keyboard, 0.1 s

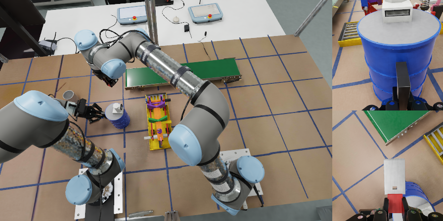R -311 734 497, -5 100 7, 89 8 -45, 19. L -389 937 401, 85 53 -1, -1 1 -100, 13. Camera 1019, -2 91 42, 100 2 0

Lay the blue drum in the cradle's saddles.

R> a4 f2 s2 e2 x19 L> x13
